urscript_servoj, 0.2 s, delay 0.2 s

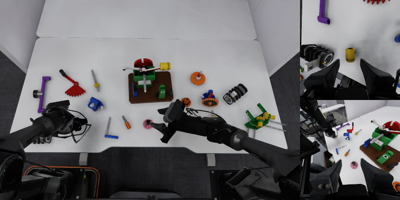R joints 36 83 -28 -69 -28 54, 220 -34 145, 31 77 -56, 88 -45 -13, 55. L joints -8 87 -27 28 37 -51, 201 338 46, 7 29 -95, 32 -91 -25, 59. Camera -1 3 849, 39 -1 -92, 1 -100 2
servoj([0.6218, 1.4481, -0.4882, -1.2033, -0.4860, 0.9390]) # right
rq_move(114) # right
servoj([-0.1321, 1.5188, -0.4780, 0.4933, 0.6480, -0.8942]) # left
rq_move(105) # left

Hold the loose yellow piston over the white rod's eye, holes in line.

rq_move(111) # right
servoj([-0.1025, 1.5819, -0.4524, 0.5575, 0.5561, -0.9671]) # left
rq_move(103) # left
